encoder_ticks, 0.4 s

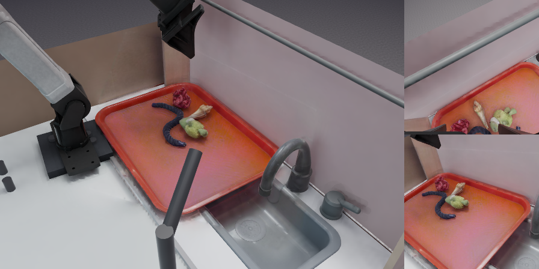R joints -1 63 61 -45 11 21, 282 -23 203, 66 -20 -73, -40 -91 -11, 74. Camera -44 -704 557, 36 69 -63, 88 -47 0
2032,2769,2744,1531,2170,2282,74

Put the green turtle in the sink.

2010,2832,2710,1483,2245,2494,74
